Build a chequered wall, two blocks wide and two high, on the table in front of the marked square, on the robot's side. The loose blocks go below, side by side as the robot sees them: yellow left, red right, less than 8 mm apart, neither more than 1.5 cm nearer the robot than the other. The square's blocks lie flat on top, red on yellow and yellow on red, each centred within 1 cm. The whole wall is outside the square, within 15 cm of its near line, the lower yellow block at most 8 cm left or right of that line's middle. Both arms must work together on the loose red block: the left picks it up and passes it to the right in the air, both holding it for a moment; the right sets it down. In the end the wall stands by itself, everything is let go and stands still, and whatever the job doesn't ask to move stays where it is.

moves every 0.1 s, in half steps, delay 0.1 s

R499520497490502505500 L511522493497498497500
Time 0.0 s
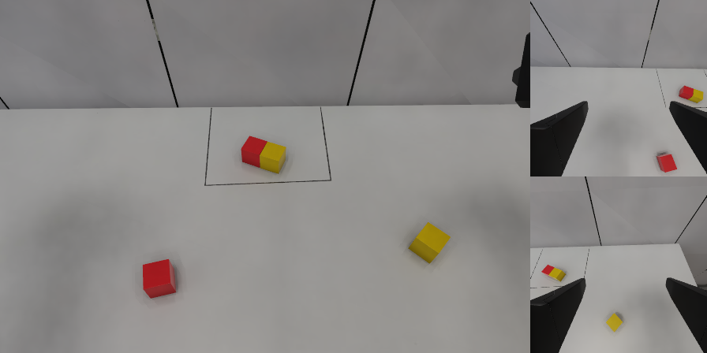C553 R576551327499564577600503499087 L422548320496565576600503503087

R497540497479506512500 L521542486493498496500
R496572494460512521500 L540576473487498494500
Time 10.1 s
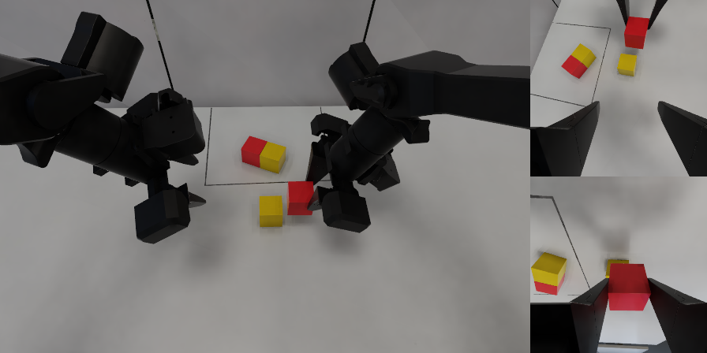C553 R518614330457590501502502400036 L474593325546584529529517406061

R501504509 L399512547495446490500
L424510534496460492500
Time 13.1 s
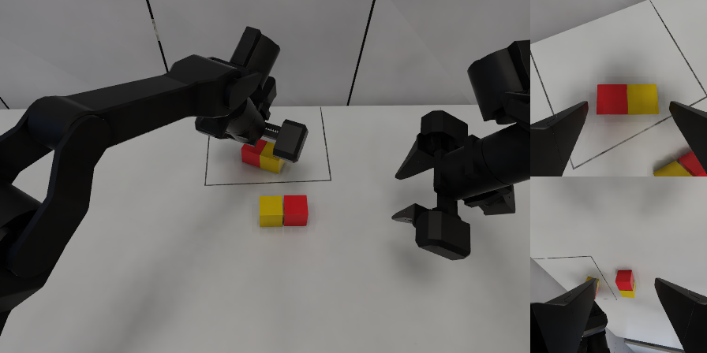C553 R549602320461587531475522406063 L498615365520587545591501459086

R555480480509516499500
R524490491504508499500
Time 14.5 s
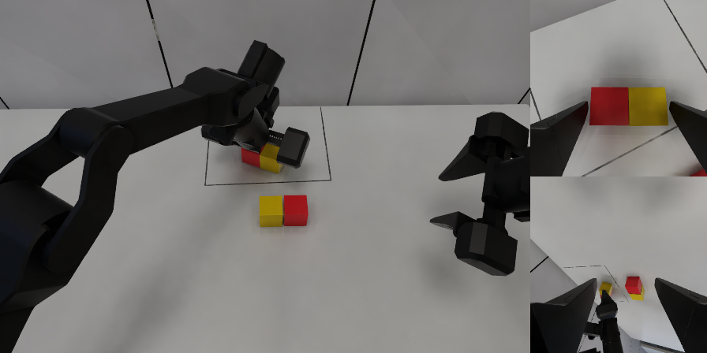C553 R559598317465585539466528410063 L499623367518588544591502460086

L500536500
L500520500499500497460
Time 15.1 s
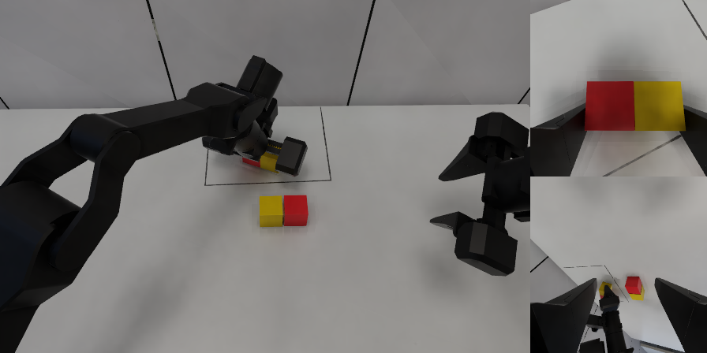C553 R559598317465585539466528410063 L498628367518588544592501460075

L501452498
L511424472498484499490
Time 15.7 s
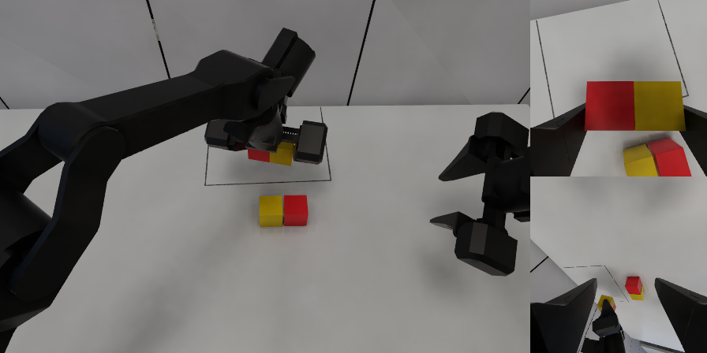C553 R559598317465585539466528410063 L504611351505589546599501488075

L521494433504466499490
L507492473504484499490
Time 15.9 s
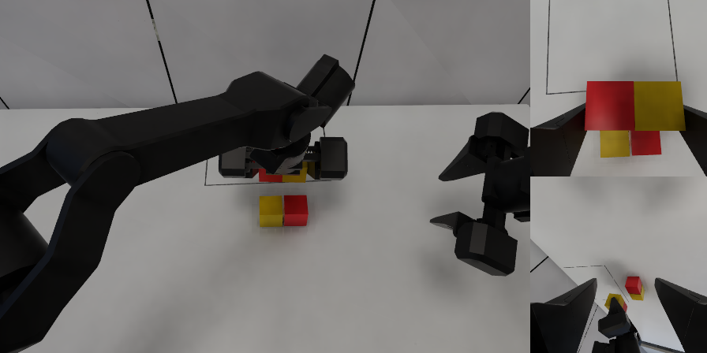C553 R559598317465585539466528410063 L507611344500588547600502498075

L502494492
hold
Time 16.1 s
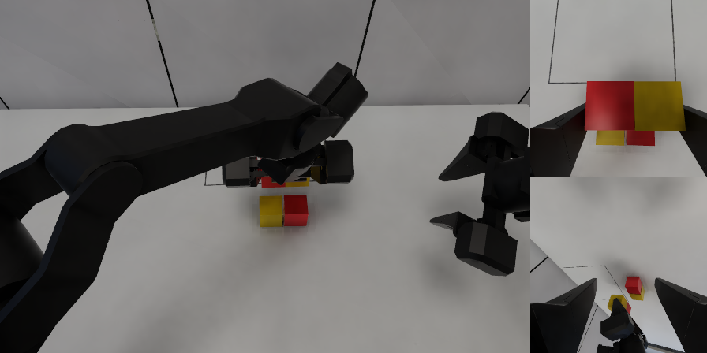C553 R559598317465585539466528410063 L507610342498588548600501502075

hold
hold
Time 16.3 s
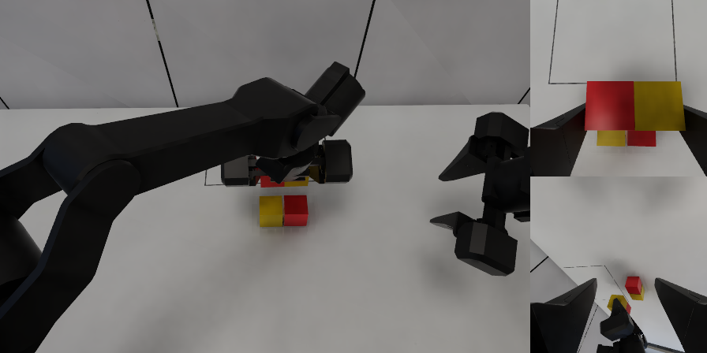C553 R559598317465585539466528410063 L507610342497588548600501503075

hold
L500510481
L501520463
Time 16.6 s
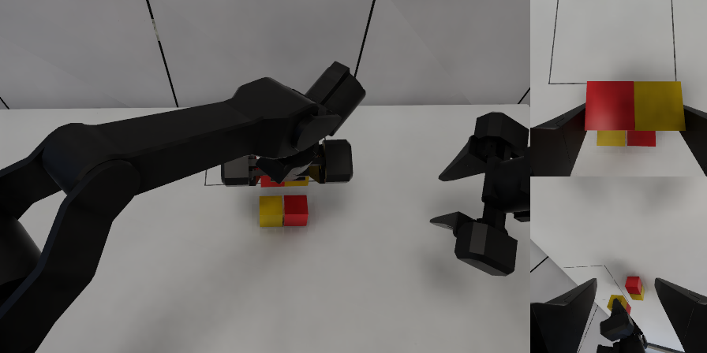C553 R559598317465585539466528410063 L507610342497588548600502503075

L502530454
L501530456
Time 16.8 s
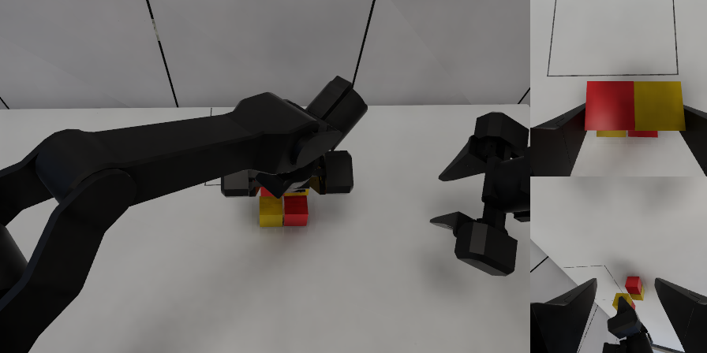C553 R559598317465585539466528410063 L507614336497588548600502502075

L500528475
L499528491
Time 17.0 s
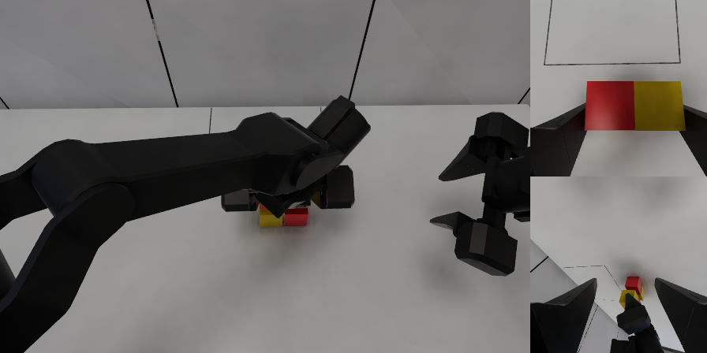C553 R559598317465585539466528410063 L507616333497588548600502502075

L500514500500500500514
L500506500500502500512
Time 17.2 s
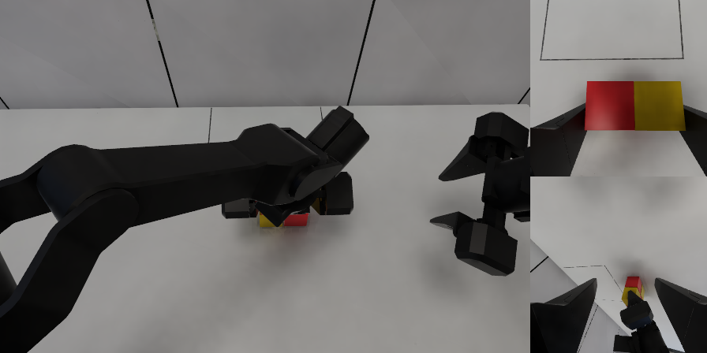C553 R559598317465585539466528410063 L507618333498587548600501503076

L502502501500500500511
hold
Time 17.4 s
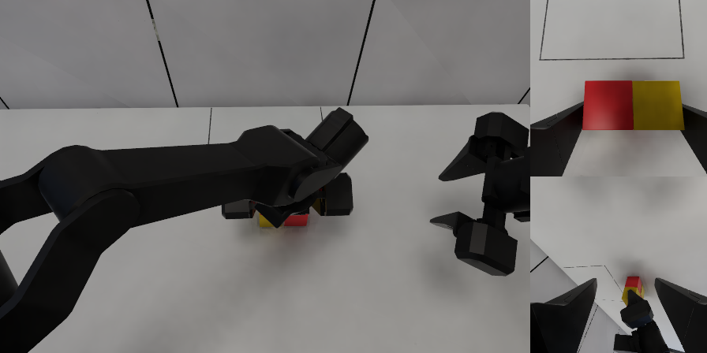C553 R559598317465585539466528410063 L507618333498588548600502502086

L502478501
L499460502
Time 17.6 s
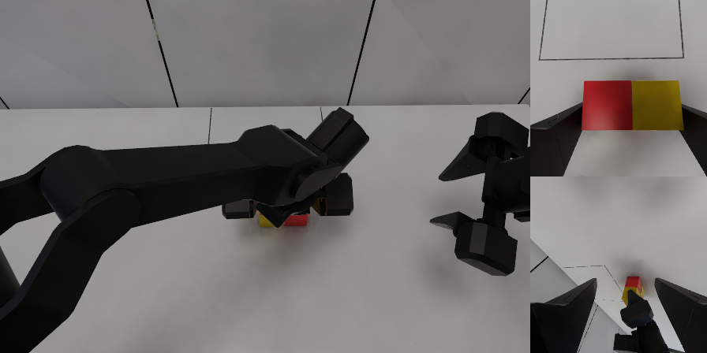C553 R559598317465585539466528410063 L507617333497588548600502502085

L498420499
L496394499
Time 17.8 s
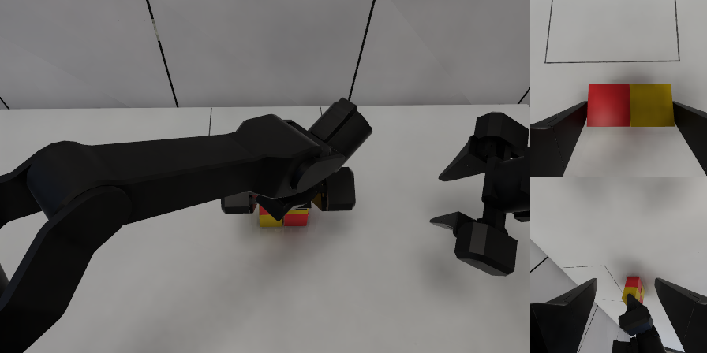C553 R559598317465585539466528410063 L507611333497588548600502502085

L466402476502506494500
L436422457504510489500
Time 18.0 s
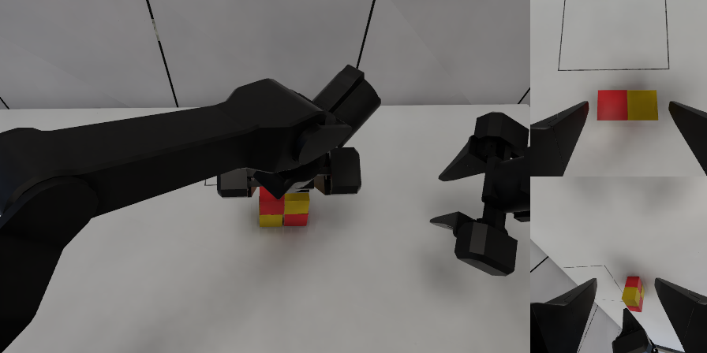C553 R559598317465585539466528410063 L505598332500587549600500501085

L408464439505514485500
L399488434507514483500
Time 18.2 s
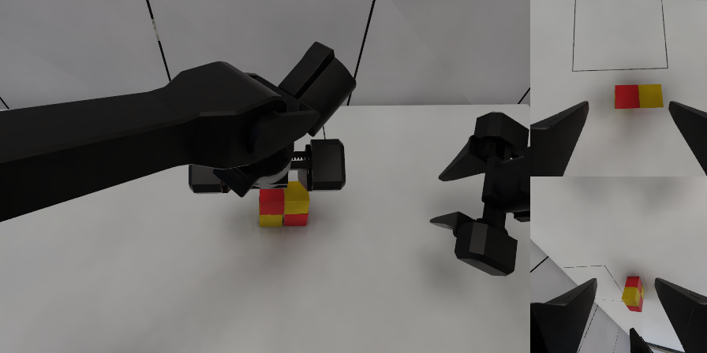C553 R559598317465585539466528410063 L499595327504587550600496498085

L401500435509512484500
L404502438511510487500
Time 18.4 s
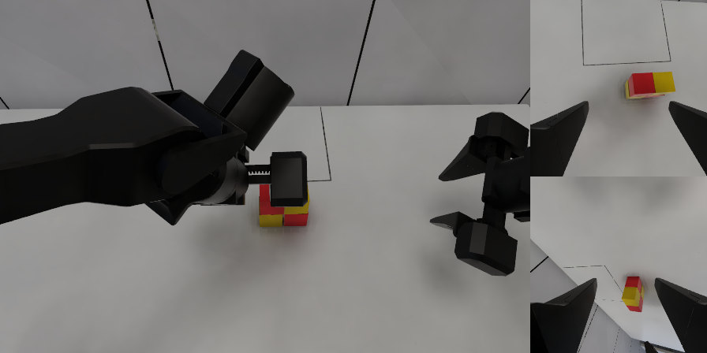C553 R559598317465585539466528410063 L486594319513584552599489492085

L429500452509508490500
L452500466506506494500
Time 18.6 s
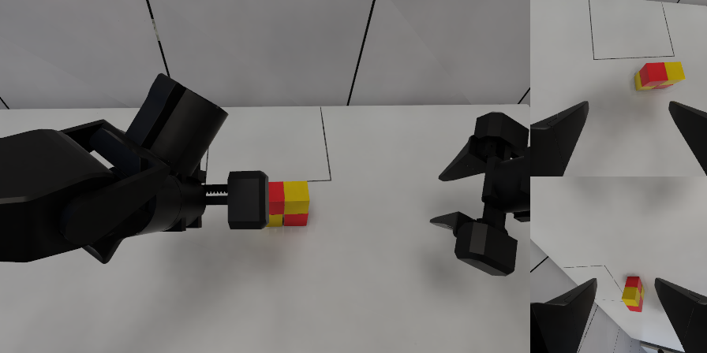C553 R559598317465585539466528410063 L478594314518582555598486489085

L478498484
L493498496
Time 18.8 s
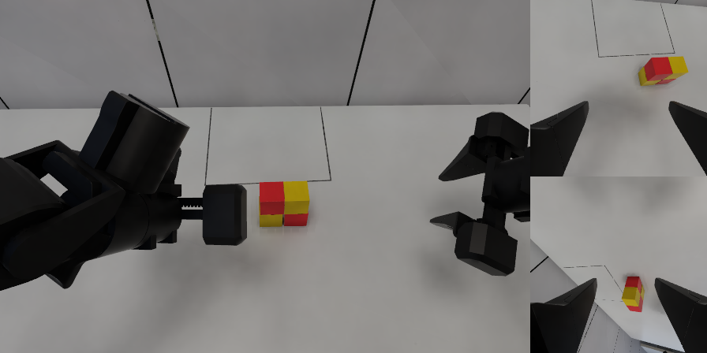C553 R559598317465585539466528410063 L475593312520581555598484488085

hold
hold
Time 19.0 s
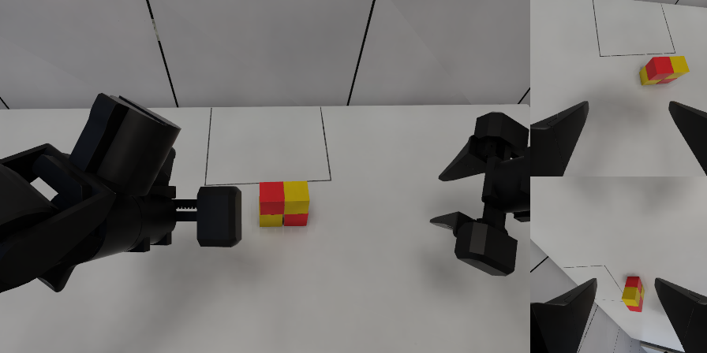C553 R559598317465585539466528410063 L475593312520581555598484488085

hold
hold
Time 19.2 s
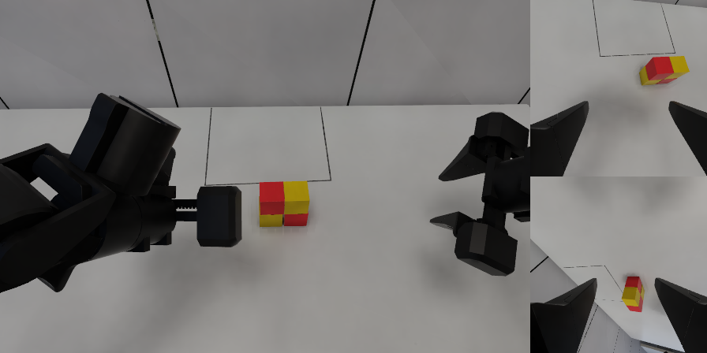C553 R559598317465585539466528410063 L475593312520581555598484488085

hold
hold
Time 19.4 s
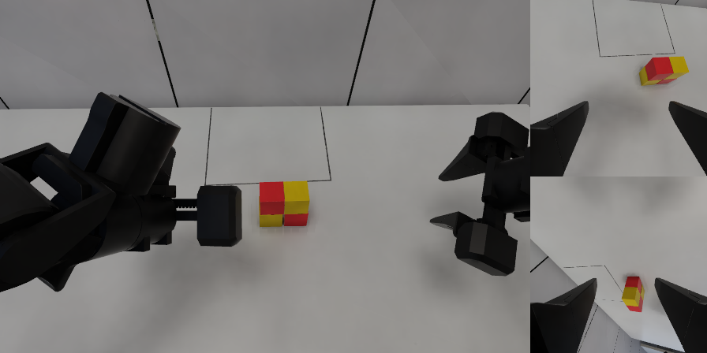C553 R559598317465585539466528410063 L475593312520581555598484488085

hold
hold
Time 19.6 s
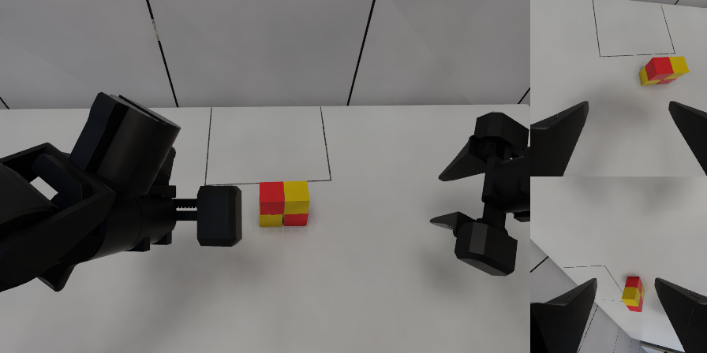C553 R559598317465585539466528410063 L475593312520581555598484488085

hold
hold
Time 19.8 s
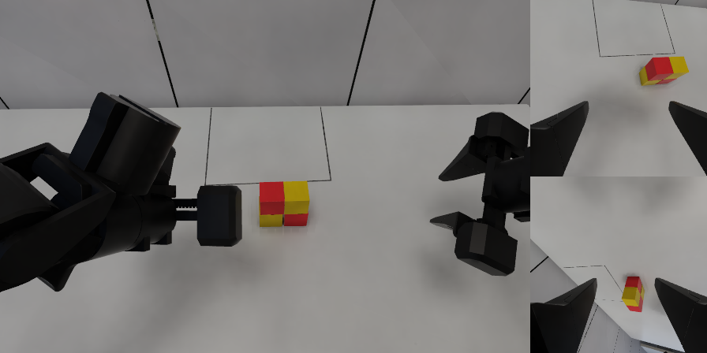C553 R559598317465585539466528410063 L475593312520581555598484488085

hold
hold
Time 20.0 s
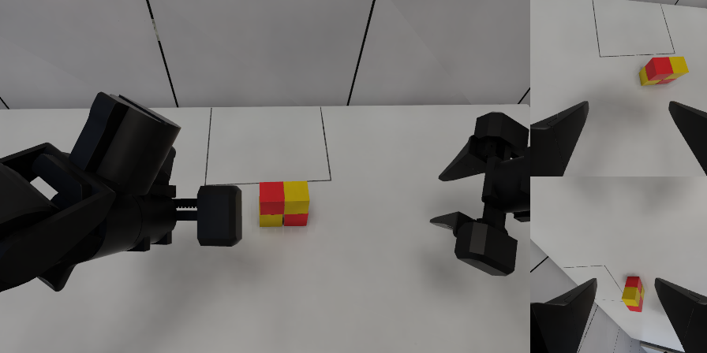C553 R559598317465585539466528410063 L475593312520581555598484488085

done
